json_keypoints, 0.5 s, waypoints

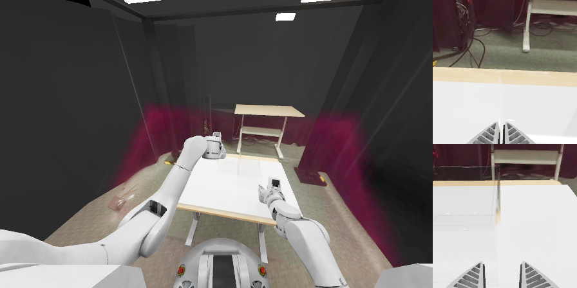R 385 -246 84, 84 -16 -52, -19 -98 -1, 34. L 549 15 207, 78 -9 -62, -12 -99 0, 3. Base. Camera -117 27 664, 87 0 -50, 0 -100 0
{"right": {"points": [284.9, -227.6, 147.1, 390.4, -219.6, 84.3, 380.2, -272.8, 83.9]}, "left": {"points": [455.9, 26.3, 281.1, 547.8, 3.6, 206.5, 550.6, 26.4, 206.6]}, "base": [0.0, 0.0, 0.000]}

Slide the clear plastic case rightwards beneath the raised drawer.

{"right": {"points": [252.9, -263.6, 152.9, 358.5, -244.9, 92.2, 353.3, -300.5, 91.8]}, "left": {"points": [464.3, -82.8, 282.4, 554.7, -109.4, 207.5, 558.3, -89.7, 207.5]}, "base": [-0.1, 0.0, 0.000]}
